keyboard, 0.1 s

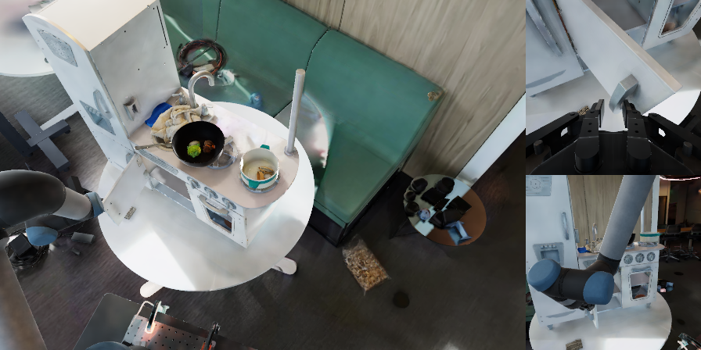R -580 1254 639, 54 79 30, 51 -1 -86, 25. Camera 1535, 0 85 52, 100 0 0

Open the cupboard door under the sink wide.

> a4 w3 e1 x1
